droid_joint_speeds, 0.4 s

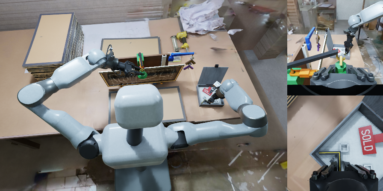R joints -55 -21 -10 90 55 -26 -49, 340 -589 21, 13 10 -99, 62 -78 1, 18. L joints 107 50 -89 -101 -98 18 42, 420 -73 384, 0 -87 -50, -100 0 1, 28. Camera -193 -37 1215, 47 -3 -88, -9 -100 -1

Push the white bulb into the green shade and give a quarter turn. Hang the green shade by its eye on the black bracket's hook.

[0.03, -0.02, -0.04, 0.02, 0.02, 0.02, 0.04, 1.00, -0.01, 0.01, 0.00, 0.00, 0.01, 0.02, 0.00, 0.54]
